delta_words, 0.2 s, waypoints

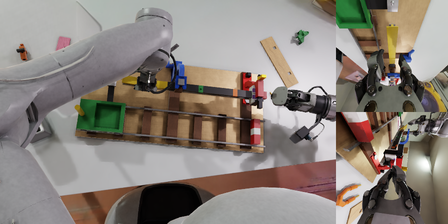R 432 761 245, -94 25 23, -25 -97 6, 0. L 40 740 273, 1 100 2, 6 -2 100, 37. Camera 868, 13 96 24, 99 -14 0

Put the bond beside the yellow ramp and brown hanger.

R right 5 up 2 away 1 tipaway 0 L up 7 away 1 tipaway 0 open 1
